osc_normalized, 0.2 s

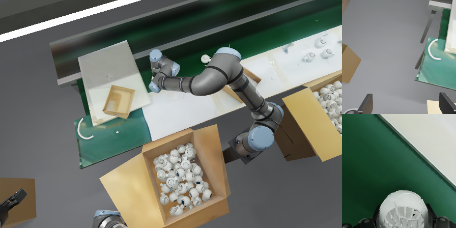R 721 -312 2, 0 0 -100, -50 86 0, 60. L 372 537 544, 49 0 -87, 2 -100 1, 87. Camera 81 22 1379, 26 -18 -95, -57 -82 0

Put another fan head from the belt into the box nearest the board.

[-0.002, 0.000, 0.075, 0.000, 0.000, 0.000, 0.55, 0.000, 0.000, 0.000, 0.000, 0.000, 0.000, -0.99]
